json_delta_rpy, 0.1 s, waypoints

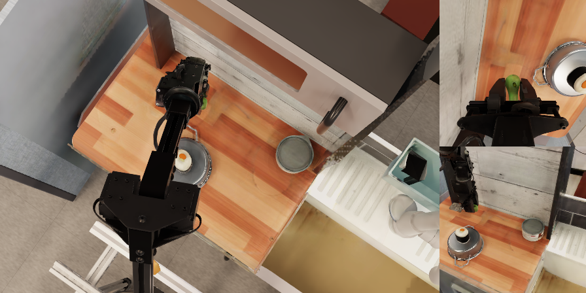R 328 166 55, 1 0 -100, -96 -29 0, 20. Camera 158 -7 1064, 13 9 -99, 59 -81 0

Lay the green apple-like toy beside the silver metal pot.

{"arm": {"position": {"x": 0.0, "y": 2.1, "z": -30.9}, "rotation": {"roll": 0.3, "pitch": -0.4, "yaw": -0.9}, "grip": 0.07}}
